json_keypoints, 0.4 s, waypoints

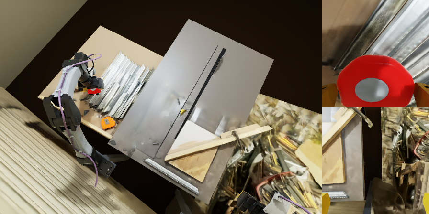R 273 -350 301, 44 0 -90, 3 -100 1, 93. L 311 557 51, -6 -5 -100, 67 -75 0, 75. Camera 225 40 1017, 21 14 -97, 55 -83 0
{"right": {"points": [220.2, -350.4, 409.4, 271.0, -293.6, 300.8, 274.5, -406.5, 302.1]}, "left": {"points": [318.5, 563.0, 170.4, 343.1, 521.3, 50.7, 279.7, 592.5, 50.9]}}

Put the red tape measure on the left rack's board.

{"right": {"points": [220.1, -350.4, 409.5, 270.9, -293.5, 301.0, 274.4, -406.5, 302.3]}, "left": {"points": [332.5, 660.3, 171.0, 359.1, 648.0, 51.5, 319.0, 685.0, 51.2]}}
